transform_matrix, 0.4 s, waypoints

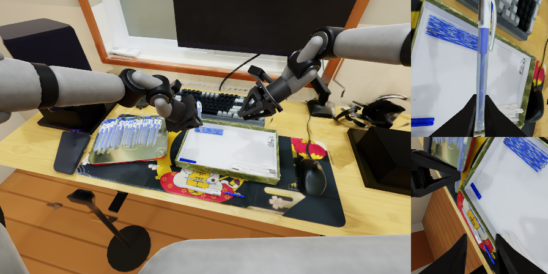R 510 -57 157, -8 74 -67, 37 -60 -71, 29. L 522 75 117, 34 -58 -74, -1 -79 62, 8. Base. Camera 66 61 530, 69 -1 -72, -2 -100 -1
right matrix: 0.924 0.375 -0.075 0.510 0.304 -0.602 0.738 -0.057 0.231 -0.705 -0.670 0.157; gripper: 0.029
left matrix: 0.941 -0.009 0.337 0.522 0.202 -0.787 -0.583 0.075 0.270 0.617 -0.739 0.117; gripper: 0.008
base: 0.000 0.000 0.000

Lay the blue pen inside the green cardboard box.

right matrix: 0.960 0.275 -0.046 0.526 0.200 -0.563 0.802 -0.058 0.194 -0.779 -0.596 0.161; gripper: 0.030
left matrix: 0.925 -0.022 0.380 0.515 0.268 -0.672 -0.690 0.042 0.271 0.740 -0.616 0.125; gripper: 0.004
base: 0.000 0.000 -0.001
